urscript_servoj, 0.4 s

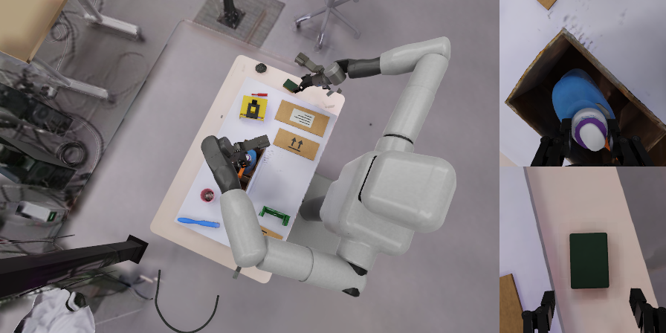R joints 60 93 -98 -106 106 18 -24, 358 -484 52, 48 -12 -87, -23 -97 0, 70. L joints -108 7 128 -66 -52 -10 -69, 420 -19 190, -26 -24 -94, -68 74 0, 33. Camera 313 192 1240, 8 -17 -98, -91 -42 0
servoj([1.0470, 1.6297, -1.7151, -1.8456, 1.8415, 0.3058, -0.4192]) # right
rq_move(8) # right
servoj([-1.8795, 0.1248, 2.2396, -1.1485, -0.9155, -0.1659, -1.2129]) # left
rq_move(139) # left

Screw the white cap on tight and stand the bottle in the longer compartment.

servoj([-1.8813, 0.1315, 2.2406, -1.1587, -0.9130, -0.1666, -1.2022]) # left
rq_move(84) # left
